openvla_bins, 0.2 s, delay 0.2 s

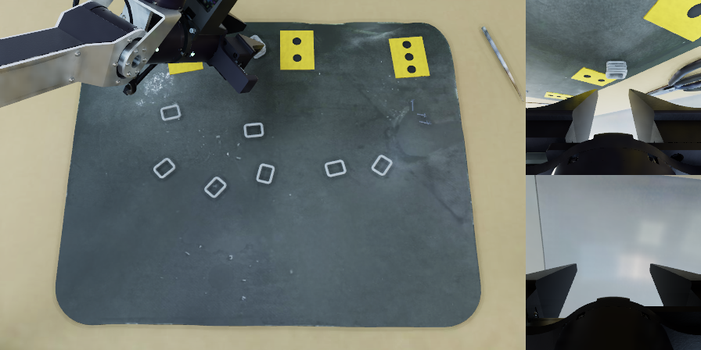R 356 -46 580, 18 -93 32, -98 -12 19, 88. L -19 -174 762, 58 -18 79, -61 -74 28, 36. Camera 706, -1 -35 -94

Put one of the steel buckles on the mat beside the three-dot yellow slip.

128 128 128 128 128 128 255 122 147 122 129 127 120 105
